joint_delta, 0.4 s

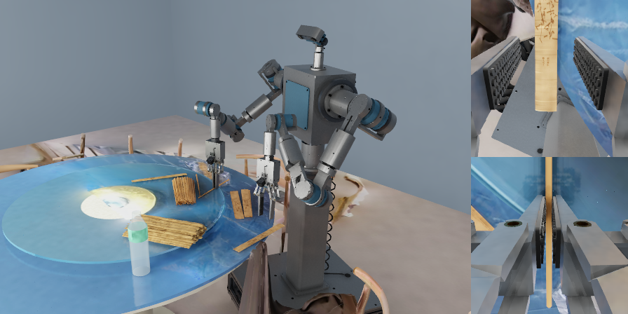R joints 140 -81 -119 -89 35 128 0, 378 -209 16, 1 0 -100, 60 -80 0, 5. L joints -121 -85 166 -125 -33 130 -119, 306 204 54, 8 12 -99, 45 -89 -7, 44. Camera 944 1615 850, -32 -88 -34, -94 34 0

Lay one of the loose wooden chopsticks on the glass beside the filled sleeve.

R520492514483508541511497 L500500500500500500500502
